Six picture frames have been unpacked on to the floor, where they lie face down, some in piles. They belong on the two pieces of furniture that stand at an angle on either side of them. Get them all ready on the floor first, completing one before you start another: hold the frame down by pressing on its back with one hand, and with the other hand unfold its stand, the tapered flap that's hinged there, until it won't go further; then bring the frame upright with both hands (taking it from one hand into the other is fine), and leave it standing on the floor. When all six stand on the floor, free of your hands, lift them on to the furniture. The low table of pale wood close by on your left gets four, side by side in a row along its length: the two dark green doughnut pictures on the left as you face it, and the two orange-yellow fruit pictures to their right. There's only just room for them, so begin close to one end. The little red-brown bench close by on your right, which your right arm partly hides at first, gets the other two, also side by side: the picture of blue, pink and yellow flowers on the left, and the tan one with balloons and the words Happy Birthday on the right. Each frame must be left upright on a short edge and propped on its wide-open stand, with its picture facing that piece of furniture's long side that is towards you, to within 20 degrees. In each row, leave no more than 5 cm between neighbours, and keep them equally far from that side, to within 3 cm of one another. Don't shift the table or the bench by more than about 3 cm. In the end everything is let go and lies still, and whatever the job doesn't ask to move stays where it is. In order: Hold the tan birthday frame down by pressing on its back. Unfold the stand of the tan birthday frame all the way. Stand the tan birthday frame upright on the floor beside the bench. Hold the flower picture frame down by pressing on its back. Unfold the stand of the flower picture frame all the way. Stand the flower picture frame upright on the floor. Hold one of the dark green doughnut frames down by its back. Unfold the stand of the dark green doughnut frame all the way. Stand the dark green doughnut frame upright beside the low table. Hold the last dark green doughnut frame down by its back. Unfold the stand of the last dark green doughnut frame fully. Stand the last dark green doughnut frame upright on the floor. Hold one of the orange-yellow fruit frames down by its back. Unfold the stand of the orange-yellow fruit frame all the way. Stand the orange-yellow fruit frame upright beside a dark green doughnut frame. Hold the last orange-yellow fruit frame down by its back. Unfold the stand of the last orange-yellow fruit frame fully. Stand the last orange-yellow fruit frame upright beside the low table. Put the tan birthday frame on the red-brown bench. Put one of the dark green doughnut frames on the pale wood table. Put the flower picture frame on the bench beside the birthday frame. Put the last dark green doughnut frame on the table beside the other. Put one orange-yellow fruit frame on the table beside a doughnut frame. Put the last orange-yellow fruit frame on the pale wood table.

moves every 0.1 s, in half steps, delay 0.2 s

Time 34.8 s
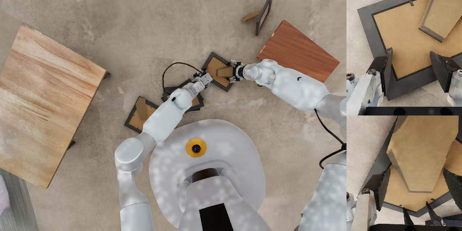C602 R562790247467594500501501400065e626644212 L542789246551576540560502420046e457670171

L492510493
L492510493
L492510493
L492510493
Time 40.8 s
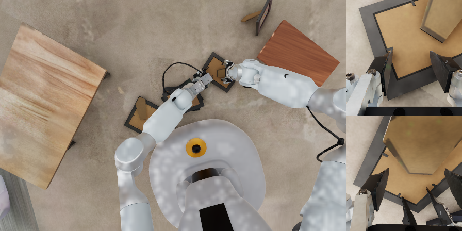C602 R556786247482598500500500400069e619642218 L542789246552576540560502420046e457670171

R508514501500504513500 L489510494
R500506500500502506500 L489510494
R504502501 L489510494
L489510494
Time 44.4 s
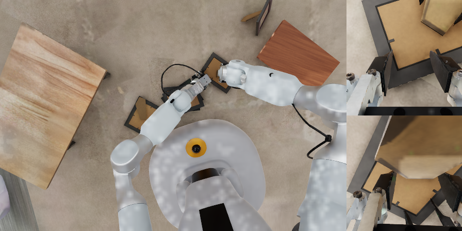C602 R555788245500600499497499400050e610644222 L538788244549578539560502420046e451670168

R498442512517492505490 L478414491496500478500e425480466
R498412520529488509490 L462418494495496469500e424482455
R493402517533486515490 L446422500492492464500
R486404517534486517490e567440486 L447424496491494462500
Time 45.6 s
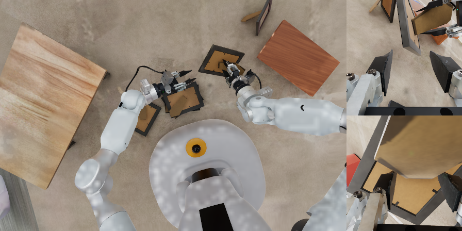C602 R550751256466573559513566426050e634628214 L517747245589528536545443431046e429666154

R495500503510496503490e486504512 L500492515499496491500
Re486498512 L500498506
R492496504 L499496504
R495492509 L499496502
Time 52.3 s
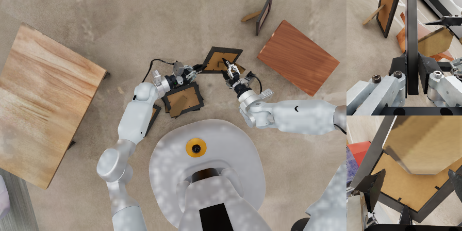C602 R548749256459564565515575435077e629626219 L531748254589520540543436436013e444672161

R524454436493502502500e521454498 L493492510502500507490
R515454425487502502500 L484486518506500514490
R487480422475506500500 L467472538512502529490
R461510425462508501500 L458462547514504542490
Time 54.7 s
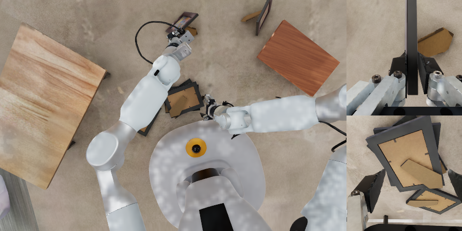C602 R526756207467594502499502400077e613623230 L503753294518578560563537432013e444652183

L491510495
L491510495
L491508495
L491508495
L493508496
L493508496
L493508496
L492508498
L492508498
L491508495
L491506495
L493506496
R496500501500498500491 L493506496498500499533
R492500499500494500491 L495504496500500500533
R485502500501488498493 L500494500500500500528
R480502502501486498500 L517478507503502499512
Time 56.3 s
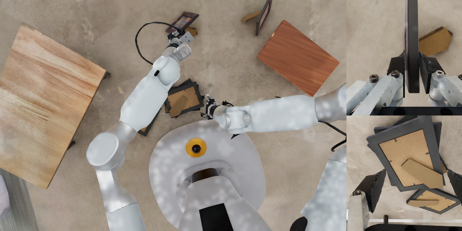C602 R525756207467594502499502400073e611623230 L502755293517578560563538432025e444652183

R476502503501484498500 L523452499
R478504504501482498500e454486519 L521432486
R470506501501476496500e440484523 L526414472501504496500
R466508502504470495500 L532408460502508494500
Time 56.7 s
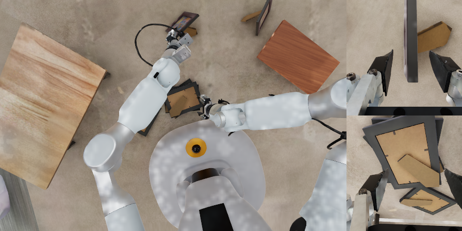C602 R521756207468595498509502400069e606622233 L501752291516579559563538432045e441651182

R462508501503468497500 L517446434496520492500
R465510497501468496500 L500490408490532493500e429444480
R466512500501470496500 L477522392485538495500e433442479
R467512498503470497500 L476530390485540495500
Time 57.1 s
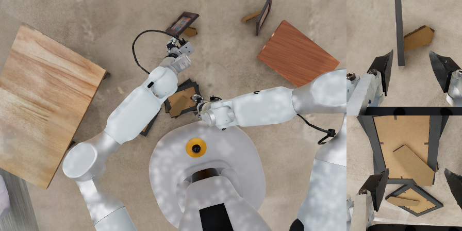C602 R515758206472596493529502404069e593620236 L502742279523580555558534426045e429645178

R470512497504470495500e424488508 L476534392485540495500
R471512493502468494500e427490504 L476536390483540495500
R470512495503468497500 L473534393483540495500
R474514496503470497500 L468534395485540495500
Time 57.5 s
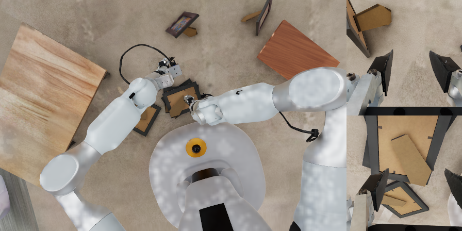C602 R509760205477597488549501413069e580618238 L496750255539585535535522409045e417637172

R478514491501470496500 L465536397484538497500e484502478
R476514490501470496500e460514494 L468538395484538497500e490510480
R480516491502472494500e473522492 L475536400485536493500
R481518486501476496500 L472536403485534495500
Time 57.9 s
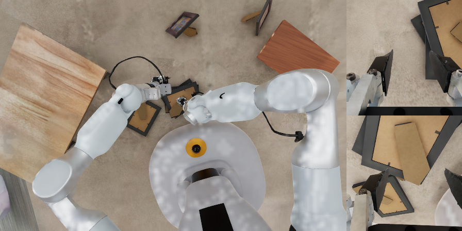C602 R504763203482597485567501426069e568618237 L490759231549587511507509401045e413635168

R486514485501482498500 L477526432488524498500
R493510489501488498500 L487514460494516498500
R499508496501494498500e511522497 L502500488499508497500
R501504496e520520498 L504498501
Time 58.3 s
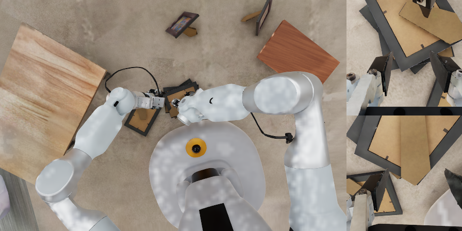C602 R501766201487598483578500437069e563621236 L484766213551585492486499401045e413637166

R500502494 L508494507
R501500496 L510492507
L511492506
L511492506
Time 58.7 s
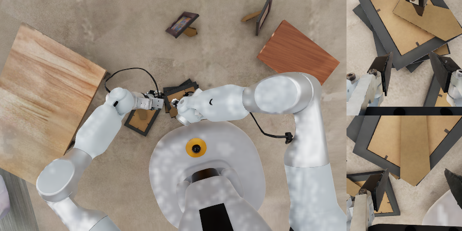C602 R501766201488598483579500439069e564623236 L483767212551585490485498401045e413637167

L509494505
L506494506
L503496503
hold
hold
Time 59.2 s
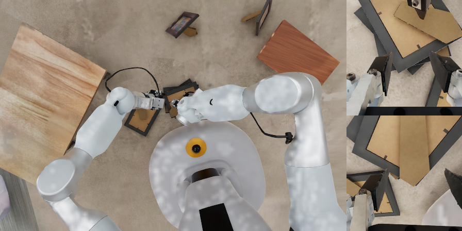C602 R501766201488598483579499439069e564623236 L484766212552585490484498401045e413637167

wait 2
R495514496497500501500 L504512499
R492526493 L511524499
R488546490497504501500 L520548498
R484562484496504501500e510574476 L521562498
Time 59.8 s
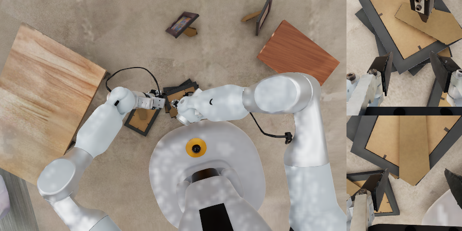C602 R500768200487598482579499439069e564625235 L485767213552585490484498401045e414638167

R489556488e516572476 L512558495
R495546490 L499546497
R499530497 L492530499
R500518500 L494520498
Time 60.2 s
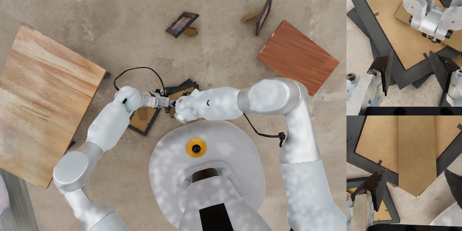C602 R498778198487597481578498438069e565635232 L490776212553585490484499401045e420645170

R502510501 L495514494
R504508501e512512495 L494514492
R504506501e514512496 L493514489
R504506499 L493514489
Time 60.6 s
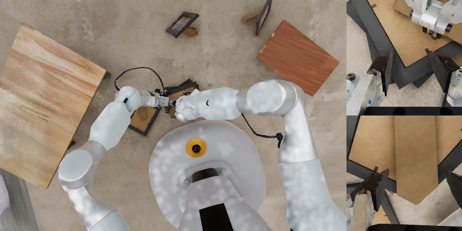C602 R498781198487597480578498437069e565638231 L489780212552585490484499401045e422647170

R506506500 L492516487
R508508501 L489520482
R508508501 L489520482
R509508499 L489520482
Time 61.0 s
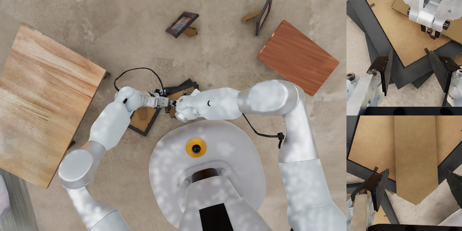C602 R498781198486597480578498437069e566640230 L489780212553584491484499401045e422647169

R509508499 L489520482
R508508501 L489520482
R508508501 L489520482
R509508499 L489520482
R509508499 L489520482
R508508501 L489520482
R508508501 L489520482
R509508499 L489520482
R509508499 L489520482
R508508501 L489520482
R508508501 L489520482
R509508499 L489520482
R509508499 L489520482
R506504500 L489520482
R504500499 L489520482
R504498501 L489520482
R502498501 L489520482
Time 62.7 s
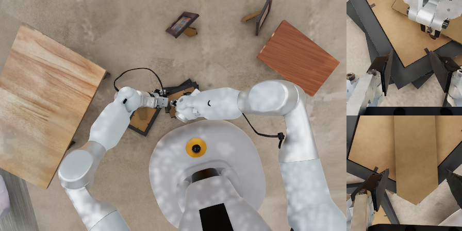C602 R498781198486597480578498437069e566640230 L489780212554584491484500401045e422647169

L490520480
L490520480
L490520480
L490520480
L490518480
L490518480
L490518480
L490518480
L490520480
L490520480
L490518480
L490518480
L490518480
R502500501500500500460 L490518480
R502500501500500500460 L490518480
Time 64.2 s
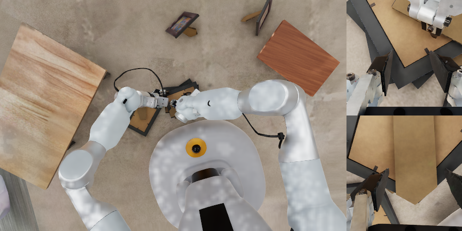C602 R498781198486597481578498437069e566639230 L489780212554584491484500401045e422647169

R497500503501502503460 L490520480
R503502499500500500460 L487520481
R503502499500500500460 L487520481
R501502498500500500460 L487520481
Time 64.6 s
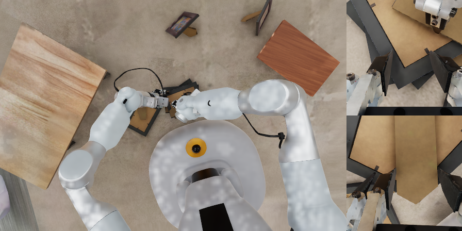C602 R498780198486597481578498437052e566639230 L489780212554584491484500401045e422647169

R502498501497500501490 L487520481
R502494501494500505490 L487520481
R502486501489500509490 L487520481
R503478503486500512490 L487520481
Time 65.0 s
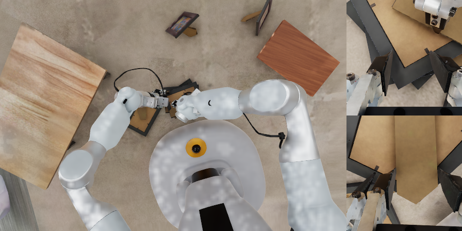C602 R498780198485597480578499437052e568639231 L489780212554584491484500401045e422647169

R505474506483500514490 L485520481
R505472506481502515490 L485520481
R506472508481502515490 L485520483
R506474508481500515490 L485520483
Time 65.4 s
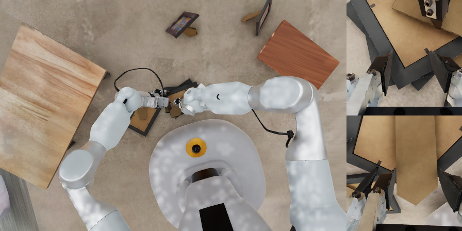C602 R499777198477592470578499437052e574637232 L489780212554584491484500401045e422648169

R508476509483500514490 L485520483
R508478509483502514490 L483520482
R505484506487502508490 L483520482
R503490503492500506490e501494503 L483520482
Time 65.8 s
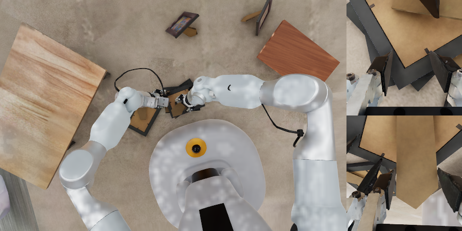C602 R500772200467585458578499437052e581636233 L490780212554584491484500401045e422648169

R502494501e495494503 L483520482
L483520482
L483520482
L483518482
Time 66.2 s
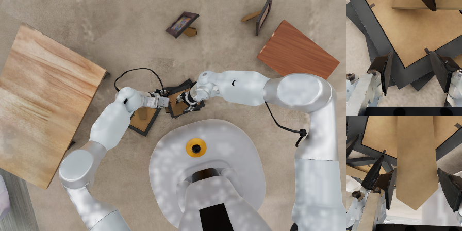C602 R501770201464581454577499437052e583636233 L490780212554584491484500401045e422648169

L483518482
L483520482
L483520482
L483520482
L483518482
L483518482
L483520482
L483520482
L483518482
R499500497500500500519 L483518482
R499500497500500500519 L483520482
R498500499500500500517 L483520482
R494500506502502501507 L483518482
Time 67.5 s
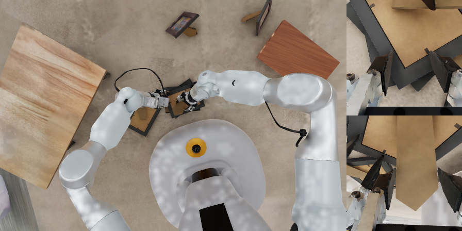C602 R502770201464581454578499437058e583636233 L490780212554584491484500401045e422648169

R494500506 L483518482
R496500505 L483518482
R497500503 L483518482
R497500503 L483518482
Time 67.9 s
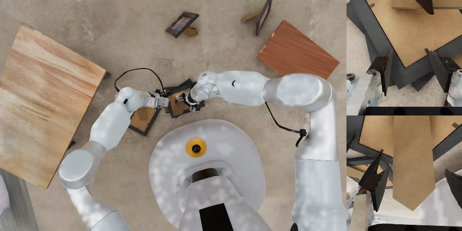C602 R502770200464581454578499437069e583636233 L490780212554584491484500401045e422648169

R501504504503500499500 L483518482
R502510507506500495500 L483518482
R509524511517500486500 L483518482
R515534513525498481500 L483518482
R513532506526496479500 L483518482
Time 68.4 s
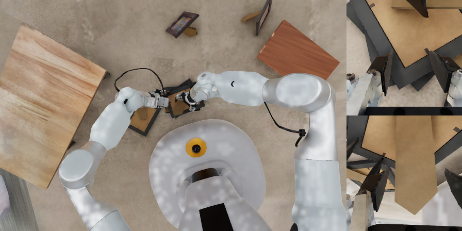C602 R502772202467584458577499436069e581636233 L490780212554584491484500401045e422648169

R512532508524496478500 L483518482
R507522504517496486500 L483518482
R504514501511498493500 L483518482
R506508500506500495500 L483518482
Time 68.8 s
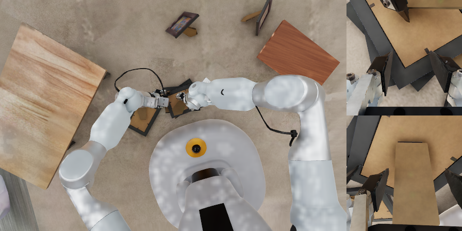C602 R505779205480594473578498437069e575635233 L490780212554584491484500401045e422648169

R501504496 L483518482
R501502496 L483518482
R503502497 L483518482
R503502497 L483518482
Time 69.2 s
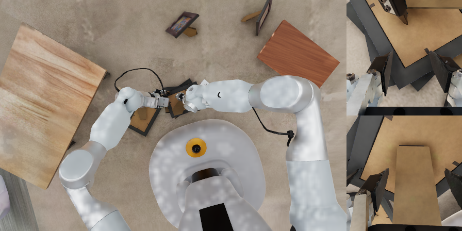C602 R505780205483596477578499437069e572636233 L490780212554584491484500401045e422648169

R503502499 L483518482
L483518482
L483518482
L483518482
L483518482
L483518482
L483518482
L483518482
R500500500500500500460 L483518482
R500500500500500500460 L483518482
R500500500500500500460 L483518482
R506500495499498497460 L482520484
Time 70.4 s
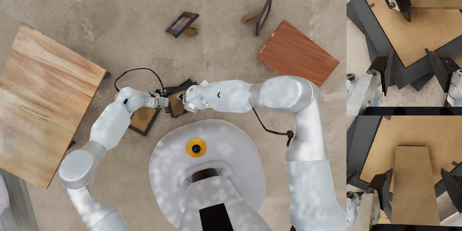C602 R505780205483596477578499437052e572636233 L490780212554584491484500401045e422648169

R506500495499498497460 L483520482
R506500495498500499460 L483518482
R505500497 L482518484
R505502497 L480518483
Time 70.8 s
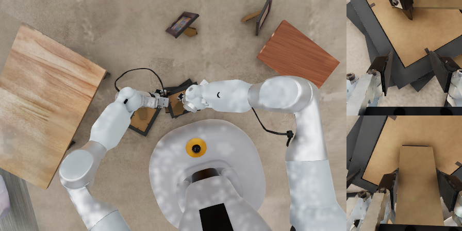C602 R505780206483596477578499437044e572636233 L490780212554584491484500401045e422648169

R503500497 L480518483
R503500497497500501490 L480520483
R503498497489500507490 L480518483
R503496499484500512490 L480518483
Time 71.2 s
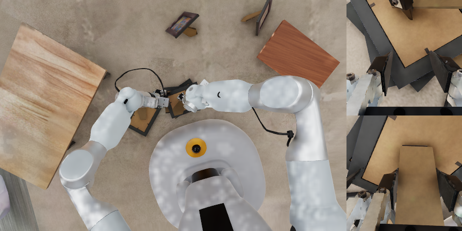C602 R505780206482596477578499437044e573636233 L490780212554584491484500401046e422648169

R504494501483500514490 L480520485498500506500
R502494501483500515490 L480520485498500506500
R501494503481502515490 L479518487498500506500
R501496504481502515490 L476518488498500506500
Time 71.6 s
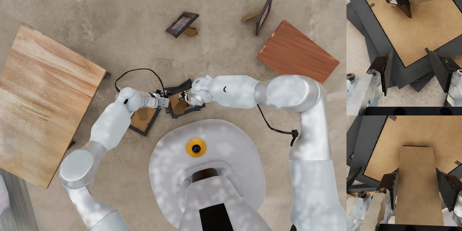C602 R505779205475591467578499438044e577636233 L490780211555583491484500401046e422648169

R501496504483502514490 L474506490498500506500
R500496506486502512490 L471494493498498508500
R494498511494502506490e499504497 L466458502498500506500
R489500515e493496502 L477424512
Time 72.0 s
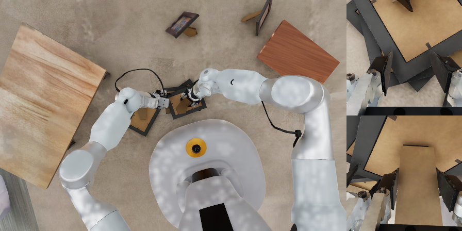C602 R507778204467582454579498439044e581639231 L489780211554584491484499401046e421647169

R479480527504510501490 L479412519511498499500
R469460538503520499490 L479414512519494500500
R453432556501530498490 L473424498529490501500
R439414567501536498490 L474426496540490500500e429456394
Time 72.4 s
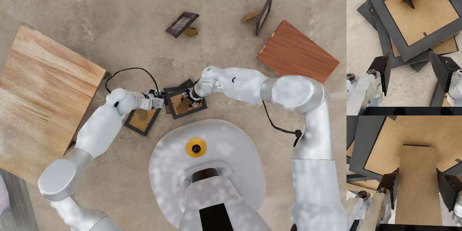C602 R507776205466582454576495435044e582638232 L482766213552585495486503401046e412637164

R434412576501542496490 L475430480542488499500e436464377
R435418580501544496490 L482432478545486497500
R434428584501544496490 L488442473547486498500
R435436586501544496490 L491454470544486499500
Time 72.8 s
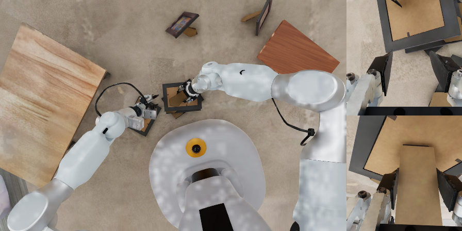C602 R499763216460583462556490418044e586630234 L475752214550583526494533406046e399628144

R436444583501544496490 L497470470542486499500
R439450581501542496490 L501478477542486499500
R441456580501542496490 L503492484540488500500
R441460580502542494490 L504500493540488500500
